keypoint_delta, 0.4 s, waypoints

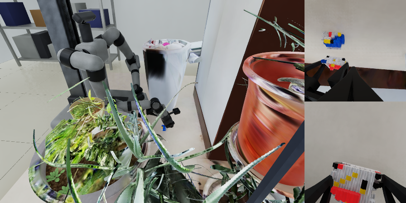R 132 758 825, 42 85 33, 35 19 -92, 66. L 35 721 871, 60 80 2, -6 2 100, 0. Camera 818, 0 56 83, 100 0 0

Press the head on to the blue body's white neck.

R517503509502514477487504484 L507510490503496518505497509
